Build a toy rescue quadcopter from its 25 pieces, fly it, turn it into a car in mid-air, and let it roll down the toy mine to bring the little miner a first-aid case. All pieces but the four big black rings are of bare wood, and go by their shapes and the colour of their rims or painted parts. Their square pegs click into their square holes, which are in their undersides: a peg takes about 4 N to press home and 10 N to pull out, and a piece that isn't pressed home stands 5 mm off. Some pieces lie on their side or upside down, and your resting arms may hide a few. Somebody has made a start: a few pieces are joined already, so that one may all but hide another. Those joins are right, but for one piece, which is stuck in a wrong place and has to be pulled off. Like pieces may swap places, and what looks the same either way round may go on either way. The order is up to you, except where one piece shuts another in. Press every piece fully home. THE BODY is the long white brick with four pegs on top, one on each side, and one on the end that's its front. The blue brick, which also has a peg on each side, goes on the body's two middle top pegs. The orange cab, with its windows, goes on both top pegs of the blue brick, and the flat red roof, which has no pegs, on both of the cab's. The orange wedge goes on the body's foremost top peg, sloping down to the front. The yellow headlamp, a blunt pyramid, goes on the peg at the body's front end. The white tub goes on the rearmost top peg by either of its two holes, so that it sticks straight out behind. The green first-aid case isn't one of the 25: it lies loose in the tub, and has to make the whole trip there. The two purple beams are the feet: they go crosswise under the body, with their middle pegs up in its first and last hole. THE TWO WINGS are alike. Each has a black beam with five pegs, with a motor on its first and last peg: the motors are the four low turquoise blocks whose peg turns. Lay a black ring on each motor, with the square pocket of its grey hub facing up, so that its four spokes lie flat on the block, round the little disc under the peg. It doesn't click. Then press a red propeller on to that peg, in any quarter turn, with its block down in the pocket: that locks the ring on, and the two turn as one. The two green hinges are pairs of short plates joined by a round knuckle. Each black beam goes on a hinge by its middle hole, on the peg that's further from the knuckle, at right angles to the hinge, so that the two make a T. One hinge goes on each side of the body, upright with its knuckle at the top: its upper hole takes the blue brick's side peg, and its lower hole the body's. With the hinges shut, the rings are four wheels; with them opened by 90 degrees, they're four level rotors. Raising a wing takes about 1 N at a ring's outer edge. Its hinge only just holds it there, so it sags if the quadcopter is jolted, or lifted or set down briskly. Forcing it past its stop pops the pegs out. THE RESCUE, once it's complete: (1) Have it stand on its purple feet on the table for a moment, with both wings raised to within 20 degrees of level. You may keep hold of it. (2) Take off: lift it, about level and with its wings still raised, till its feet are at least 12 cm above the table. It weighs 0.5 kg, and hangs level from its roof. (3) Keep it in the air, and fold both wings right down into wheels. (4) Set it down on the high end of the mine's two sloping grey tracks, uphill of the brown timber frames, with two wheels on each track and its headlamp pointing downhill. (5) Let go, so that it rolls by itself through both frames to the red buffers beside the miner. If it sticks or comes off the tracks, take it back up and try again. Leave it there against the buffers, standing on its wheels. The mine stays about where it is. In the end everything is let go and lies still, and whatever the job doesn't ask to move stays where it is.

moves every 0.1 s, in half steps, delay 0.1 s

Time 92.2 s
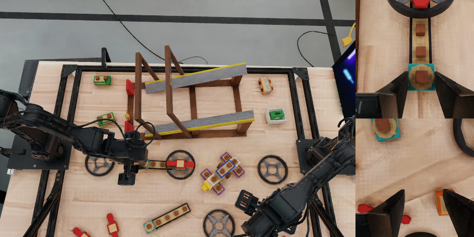C567 R568746273500600500411500546046 L473753315551586498496500400031

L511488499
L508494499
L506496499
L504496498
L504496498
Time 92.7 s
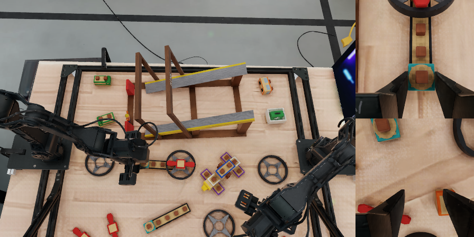C567 R568746273500600500411500546046 L473752315549587499496501400031

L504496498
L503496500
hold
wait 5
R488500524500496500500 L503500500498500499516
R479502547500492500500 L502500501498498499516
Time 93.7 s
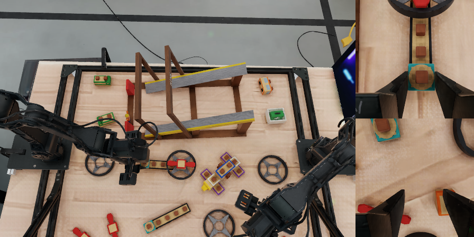C567 R567746274500600500411500546046 L473752315549587499496500400032

R484502538501494498500 L500500500500500500513
R486502533500494500500 L494498501
R485500534500494500500 L496490499
R484502538 L497490500
R491500521502496501500 L499494502
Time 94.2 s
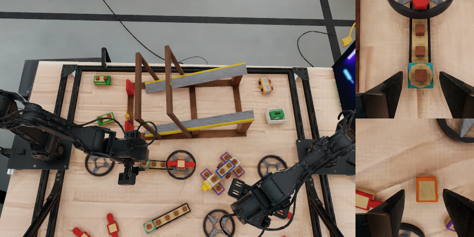C567 R562746284501600500408500540046 L472751315549587498496500400045

R496500507 L494488501
L492484501
L490484500
L494486501
L496488502
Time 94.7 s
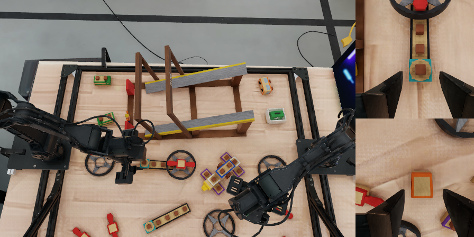C567 R562746285500600500408500540046 L471748315549587498496500400045

L497490500
L496490499
L496490499
L496490502
L497496500
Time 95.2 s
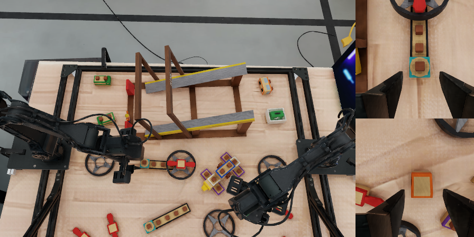C567 R562746285500600500408500540046 L469745315549587498496500400045

hold
hold
hold
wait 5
R502520501 L481500495495492512476
R501540498 L461504488490484525476
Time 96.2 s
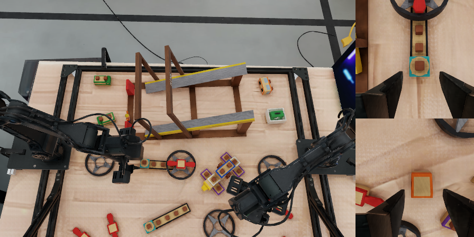C567 R562747285500600500408500540046 L469745315549587498497500400041

R502550501501502498500 L450504485487480531485
R498548499 L446506484489482532500
R499530502 L443506481493482531500
R500510500 L434508482494480532500
R500500500499502502467 L430512481496478530500
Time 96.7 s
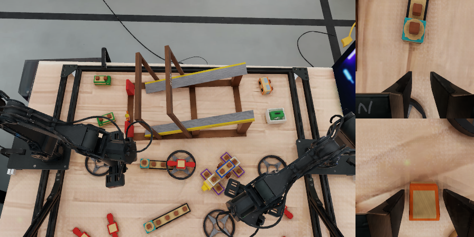C567 R562756285500600500408500540046 L454746311523597498516494401022

R500500500500500500467 L429512483498478527500
R500500500500500500478 L449510486500486518500
R499480502500500500483 L448512488500488518500
R499460504500502500483 L437514485499484523500
R496460502499502502483 L443512487501486521500
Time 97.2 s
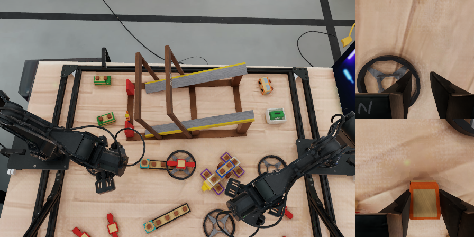C567 R562754285500600500409500540031 L442748307507600500529498404022

R478462511500510500490 L474504494500492510500
R461456519500518500490
R454450524499520502490
R456452526499520502490
R453452526500522500490
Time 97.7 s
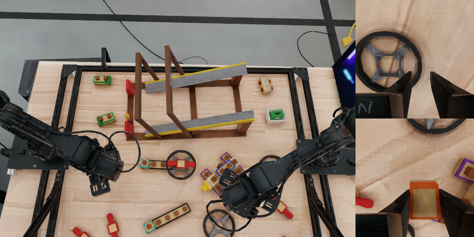C567 R553742290500600500414500552031 L436749306499600500535500406022

R450450526500522500490
R451452525500522500490
R451452527500522500490
R451450527500524500490
R451454527500524500490
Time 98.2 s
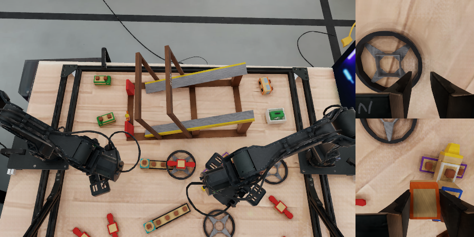C567 R541730296501600500426500568031 L436749306499600500535500406022

R454460524499522502490
R459468521499518502490
R477482512500510500490
R490508502
R496526502
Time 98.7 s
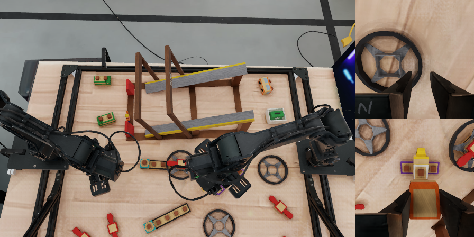C567 R533724300501600500435500576031 L436749306499600500535500406022

R496530502
R497524500
R498518499
R499514502
R499512502
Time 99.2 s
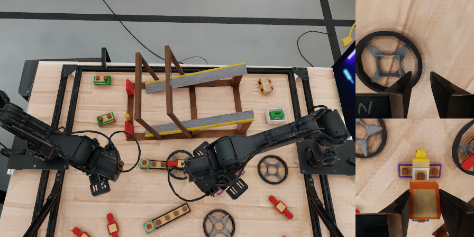C567 R532730300501600500436500577031 L436749306499600500535500406022

R498512499500502500490
R498510499
R500510500
R500510500
R500506500
